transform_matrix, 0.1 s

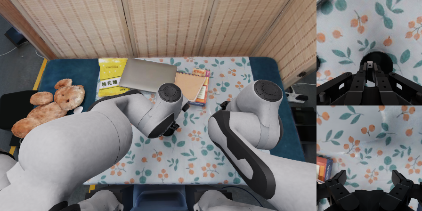R 340 -278 176, 1 1 -100, -100 -5 -1, 85. L 365 -40 109, 0 0 -100, -71 -71 0, 10. Camera 144 -13 896, 36 1 -93, 0 -100 -2
right matrix: 0.048 -0.999 0.005 0.340 -0.999 -0.048 0.012 -0.278 -0.011 -0.006 -1.000 0.176; gripper: 0.085
left matrix: 0.708 -0.706 -0.003 0.365 -0.706 -0.708 0.002 -0.040 -0.004 0.001 -1.000 0.109; gripper: 0.010

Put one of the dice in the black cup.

right matrix: 0.048 -0.999 0.003 0.339 -0.999 -0.048 0.006 -0.286 -0.006 -0.003 -1.000 0.179
left matrix: 0.683 -0.730 -0.003 0.360 -0.730 -0.683 0.003 -0.044 -0.004 0.001 -1.000 0.111; gripper: 0.000
